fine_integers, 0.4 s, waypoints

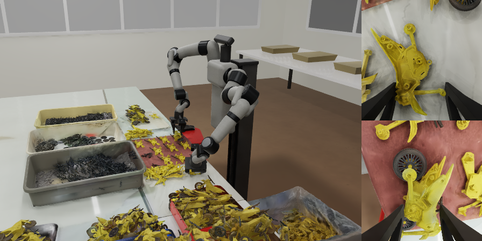R 232 -120 44, 10 5 -99, 99 -13 9, 42. L 293 328 9, -17 -51 -84, -95 32 0, 55. Camera 854 1709 825, -31 -89 -34, -94 33 0
23162,-12045,4375,23313,20542,1679,4186,29286,32800,881,15403,-21502,4480,5510

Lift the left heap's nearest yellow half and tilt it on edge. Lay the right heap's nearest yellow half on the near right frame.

23323,-11932,3530,23086,20790,1715,2761,29285,32799,881,15385,-21508,4494,4078
